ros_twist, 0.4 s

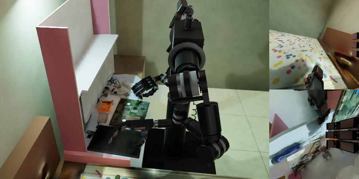R 328 -304 21, 0 78 -62, 94 22 28, 50, tips -23 92 161, -27 142 169, -33 164 145, -31 184 119. L 274 492 222, 54 2 -84, -54 -76 -36, 122, tips -34 -91 164, 70 -223 214, 66 -250 188, 62 -267 155. Camera 117 1550 1361, 12 -82 -56, -99 -14 0

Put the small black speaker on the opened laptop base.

right_twist: {linear: {x: 0.000, y: 0.002, z: -0.009}, angular: {x: 0.00, y: 0.00, z: 0.00}}
right_gripper: {position: 0.049}
right_thumb: {thumb_x: 0.000, thumb_y: 0.000, thumb_z: 0.000}
right_index: {index_x: 0.000, index_y: 0.000, index_z: 0.000}
right_middle: {middle_x: 0.000, middle_y: 0.000, middle_z: 0.000}
right_ring: {ring_x: 0.000, ring_y: 0.000, ring_z: 0.000}
left_twist: {linear: {x: 0.000, y: 0.000, z: 0.000}, angular: {x: 0.00, y: 0.00, z: 0.00}}
left_gripper: {position: 0.122}
left_thumb: {thumb_x: 0.000, thumb_y: 0.000, thumb_z: 0.000}
left_index: {index_x: 0.000, index_y: 0.000, index_z: 0.000}
left_middle: {middle_x: 0.000, middle_y: 0.000, middle_z: 0.000}
left_ring: {ring_x: 0.000, ring_y: 0.000, ring_z: 0.000}
